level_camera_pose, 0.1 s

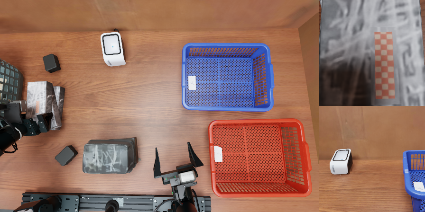R 22 505 -63, -19 0 98, 97 11 19, 97. L -501 606 44, -2 83 55, 100 -1 5, 97. Camera 699, -4 99 13, 100 4 0
R505626234481500598597511519097 L375651261498583555600499505097

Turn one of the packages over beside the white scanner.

L375651261498583556600499505058
